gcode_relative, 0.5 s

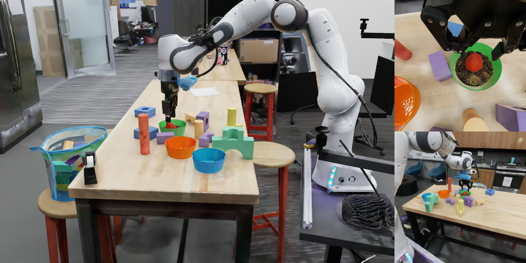R 652 -82 75, 0 0 -100, 0 -100 0, 61. Camera 202 1276 569, 22 -91 -36, -97 -24 0

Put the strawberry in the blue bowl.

G91 G1 X0.2 Y0.1 Z-29.1 A0.0 B0.0 C0.0 S60.3
